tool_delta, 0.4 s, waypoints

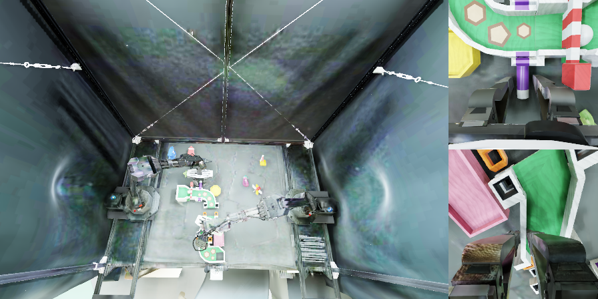R -37 1179 126, 5 99 12, -89 -1 45, 6. L -117 1202 363, -1 95 -31, -100 0 1, 27. Camera 1226, 2 90 45, 100 -2 0

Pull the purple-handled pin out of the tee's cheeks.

R497503498499500501494 L501500498501500499499
